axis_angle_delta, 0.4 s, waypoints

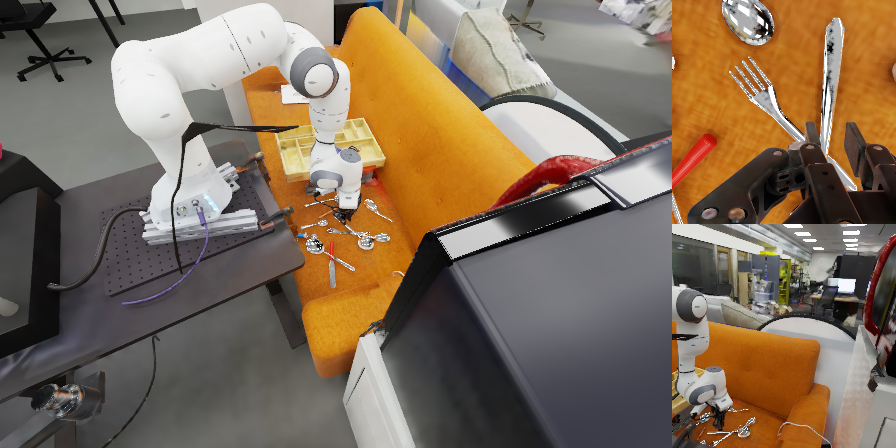R 451 -38 52, -2 -1 -100, 97 25 -2, 24. Camera 78 -663 1038, 27 52 -81, 89 -46 0

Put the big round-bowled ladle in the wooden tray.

position: 0.3 0.3 -4.0; rotation: -0.04 -0.83 -0.56 1.3; gripper: 2.4
